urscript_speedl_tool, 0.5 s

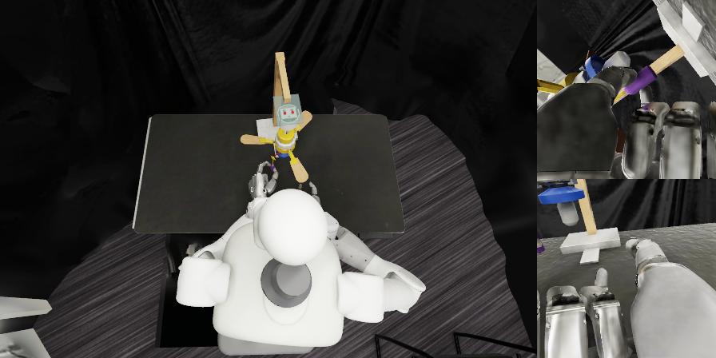R 166 1164 403, -10 -24 96, 73 -67 -9, 41, tips -45 -76 201, -41 -124 201, -17 -80 100, 3 -81 93, 21 -87 83. L 28 1160 484, 60 25 76, -79 3 61, 13, tips -31 92 194, -32 114 196, -13 80 100, 8 81 93, 26 87 83. Camera 1275, 1 94 35, 100 -1 0

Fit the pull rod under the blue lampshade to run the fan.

speedl(in_tool([0.000, 0.000, 0.000, 0.00, 0.00, 0.00]), a=5) # right
rq_move(136) # right
set_thumb([0.000, 0.000, 0.000]) # right
set_index([0.000, 0.000, 0.000]) # right
set_middle([0.000, 0.000, 0.000]) # right
set_ring([0.000, 0.000, 0.000]) # right
set_little([0.000, 0.000, 0.000]) # right
speedl(in_tool([-0.004, -0.002, 0.012, -0.05, 0.03, -0.04]), a=5) # left
rq_move(255) # left
set_thumb([0.000, 0.000, 0.000]) # left
set_index([0.000, 0.000, 0.000]) # left
set_middle([0.000, 0.000, 0.000]) # left
set_ring([0.000, 0.000, 0.000]) # left
set_little([0.000, 0.000, 0.000]) # left
